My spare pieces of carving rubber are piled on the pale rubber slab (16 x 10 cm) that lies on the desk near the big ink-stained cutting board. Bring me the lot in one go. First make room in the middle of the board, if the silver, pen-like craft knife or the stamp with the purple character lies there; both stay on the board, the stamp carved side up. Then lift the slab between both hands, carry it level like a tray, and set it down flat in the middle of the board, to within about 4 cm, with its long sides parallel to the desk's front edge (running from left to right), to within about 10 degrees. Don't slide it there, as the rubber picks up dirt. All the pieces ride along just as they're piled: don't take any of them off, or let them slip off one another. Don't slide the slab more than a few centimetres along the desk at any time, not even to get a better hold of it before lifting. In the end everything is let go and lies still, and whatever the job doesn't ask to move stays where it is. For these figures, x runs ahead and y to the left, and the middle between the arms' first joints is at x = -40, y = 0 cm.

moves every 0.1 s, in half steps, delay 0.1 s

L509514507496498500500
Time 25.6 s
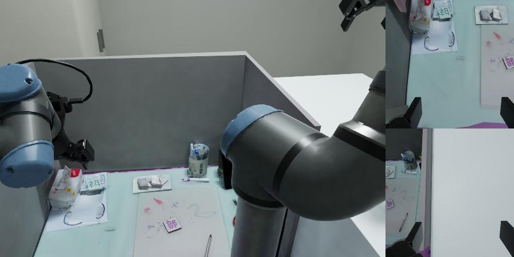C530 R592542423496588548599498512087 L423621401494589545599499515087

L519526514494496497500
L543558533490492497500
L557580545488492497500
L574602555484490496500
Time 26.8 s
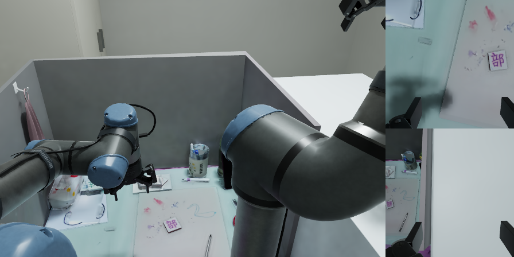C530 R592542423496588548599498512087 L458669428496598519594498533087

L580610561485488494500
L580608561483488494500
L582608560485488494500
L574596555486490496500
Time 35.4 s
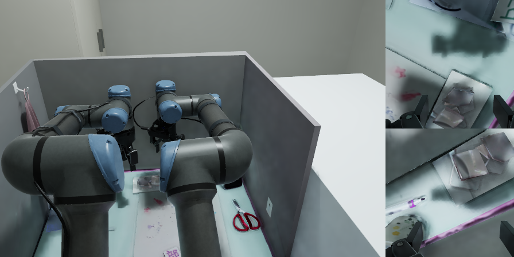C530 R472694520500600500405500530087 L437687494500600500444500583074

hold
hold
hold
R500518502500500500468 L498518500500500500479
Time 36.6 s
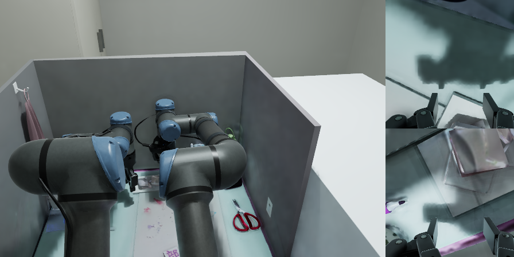C530 R472717524500600500404500528055 L436716492500600500445500583053

R502530500 L500532500
R502514500 L500514498
R502508500 L500506500
hold
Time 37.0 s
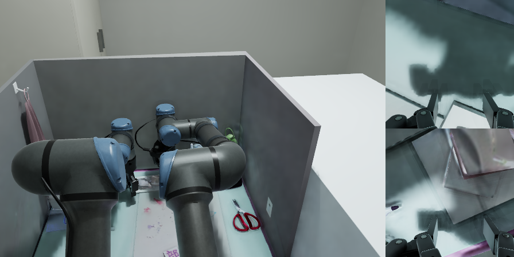C530 R472720524500600500404500528055 L436719492500600500445500583053

hold
hold
R500502500500500500474 L500500500500500500474
R500502500500500500474 L500500500500500500474
R500504498500500500475 L502502500500500500477
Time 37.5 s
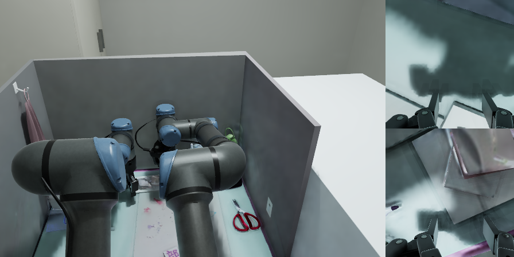C530 R472720524500600500404500528038 L436719492500600500445500583035

R500504498500500500491 L502506500500500500494
R498504498 L504506502
R496502498 L506506505
R493502495 L509502507
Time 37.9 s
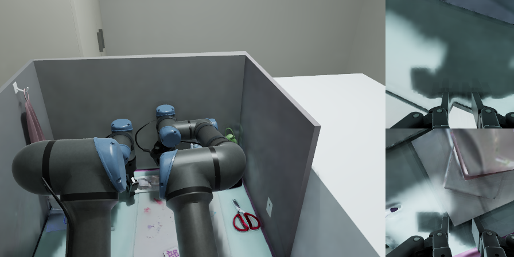C530 R472721524500600500404500528029 L436720492500600500445500583028

R491500493 L509500505
R489498493 L509498505
R489498493 L508498503
R491492495 L508490503
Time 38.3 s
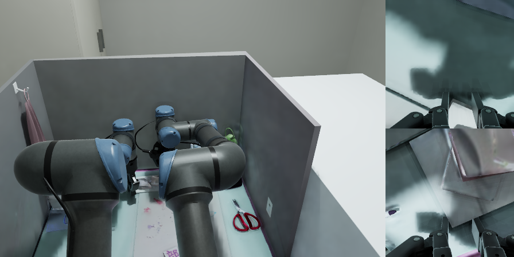C530 R472721523500600500404500528030 L437720493499600500445500583028

R490484497 L508482503
R490476497 L508472503
R490468499 L507466505
R490476497 L507474505
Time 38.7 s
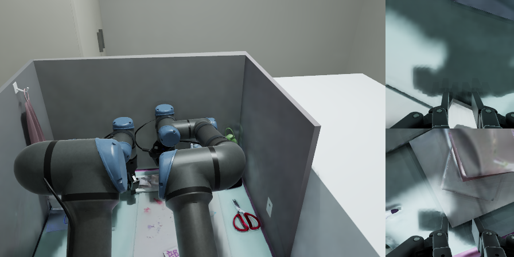C530 R472718523500600500404500528030 L437717493499600499445500583028

R490484499 L507484505
R490492497 L507490505
R490492497 L508492503
R490496497 L508492503
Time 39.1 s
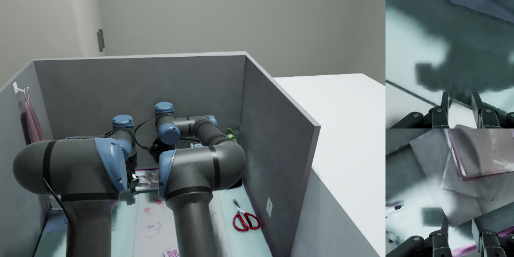C530 R472717523500600500404500528030 L437716493499600499445500583028

R490496497 L508492503
R490496497 L508492503
R490496497 L508492503
R490496497 L508492503
R490496497 L508492503
R490496497 L508492503
R490496497 L508492503
R490496497 L508492503
R493490489 L511488495
R498484482 L515482488
R511476459 L526474467
R520472444 L536470452
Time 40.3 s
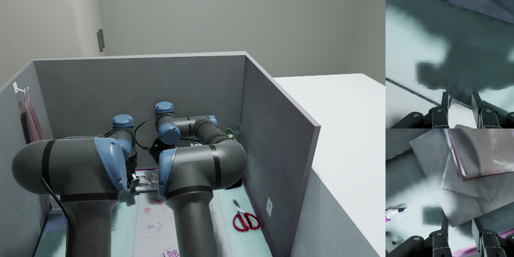C530 R473715519500600500404500528030 L439714489499600499445501583028

R533474419 L549472427
R539480406 L556476414
R546488395500502500500 L561486402502502498500
R546494393 L561490402
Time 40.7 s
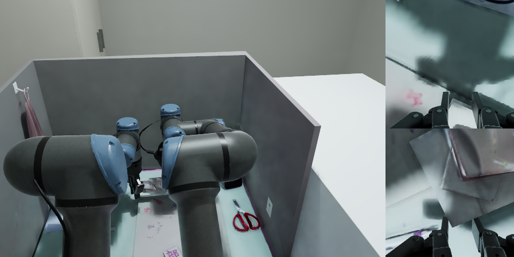C530 R481713505500600500404500529030 L446712475499600499445501583028

R549498391 L564496401
R549500391 L564496399502502498500
R549500391 L564496401
R546500393 L564496401
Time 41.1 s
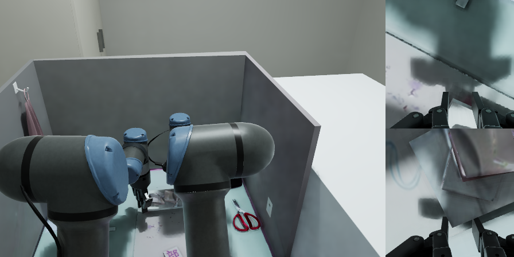C530 R491713486501600500404501529030 L456712456499600499445501584028

R544500398500502502500 L561498408502502498500
R541502404 L556498414
R534508417 L549504427
R526514429 L543510437
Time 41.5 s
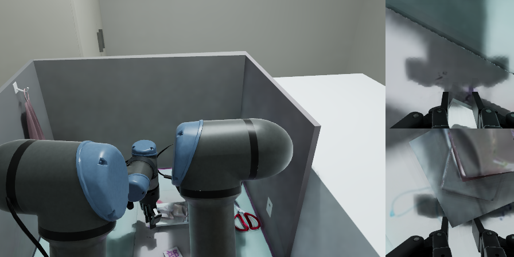C530 R500714469501600500405501531030 L465713439499600499446501584028

R516524449 L533520457
R508530465 L525524473
R500528482 L517522490
R495524489 L512518497
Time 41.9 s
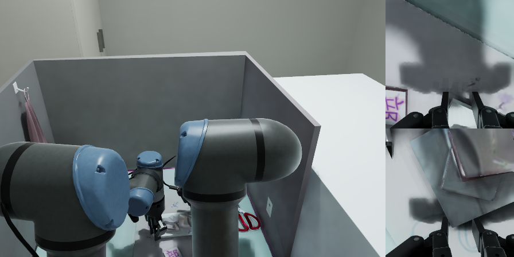C530 R504718462501600501405500531030 L468718433499600499446500584028

R496512496 L506508501
R498506500 L504504498
L504500498
L504500498
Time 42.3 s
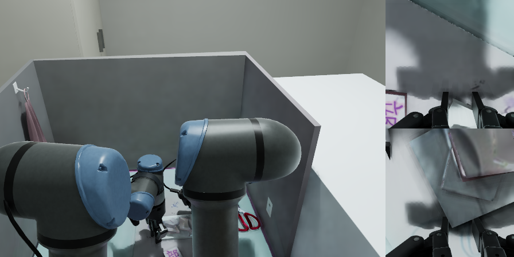C530 R504720462500600500405500530030 L468719433500600500446500584028

L504498498
L502498498
L502498498
L502498498
L504498498
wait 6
R496500498498500500528 L502498500500502500530
R496500498498500500528 L502498500500502500530
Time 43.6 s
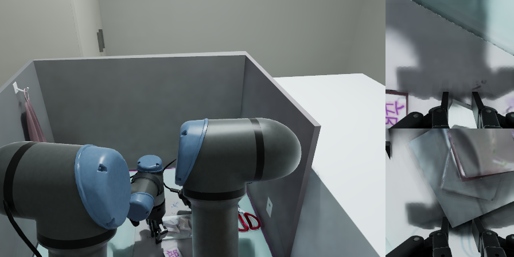C530 R504720462500600500405500530030 L469719433500600499446500584030

R496486498500500500528 L502484500500502500528
R500472500502500500514 L498470502500500500514
R500434500 L498436502
R500410500 L498412502
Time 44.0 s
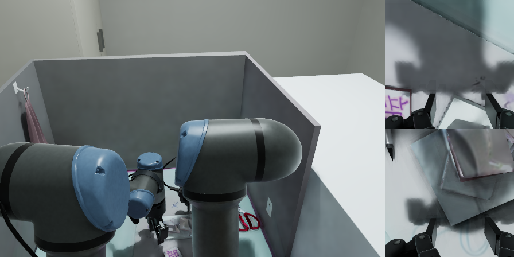C530 R504716462500600500405500530058 L469714432500600499447501585058

R500396504 L500400502
R500406502 L498408502
R498430502 L498434500
R498450500 L498454500
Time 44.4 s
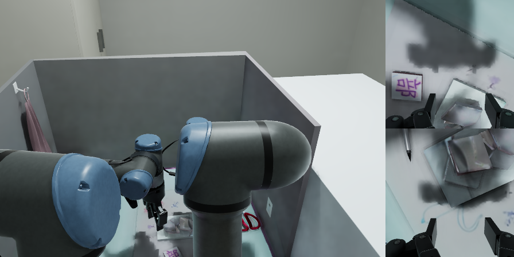C530 R503698462500600500405500530058 L469697432500600499447501585058

R498478500 L498480500
R500488500 L500492502
R500496500
R500496500
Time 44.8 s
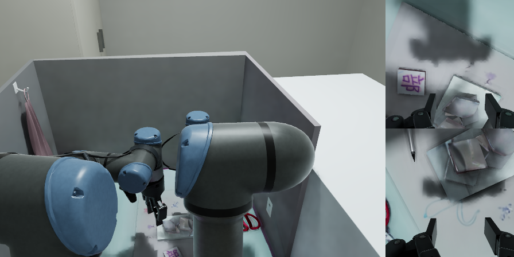C530 R504697462500600500405500530058 L469695432500600499447501585058

R498496500
hold
hold
hold
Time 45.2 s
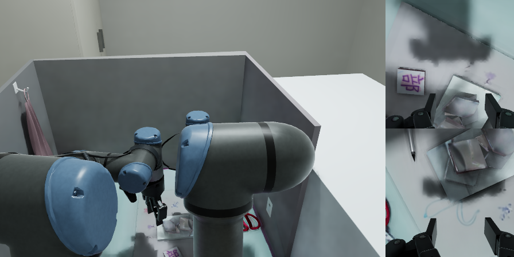C530 R503696462500600500405500530058 L469695433500600499447501585058

hold
hold
hold
hold
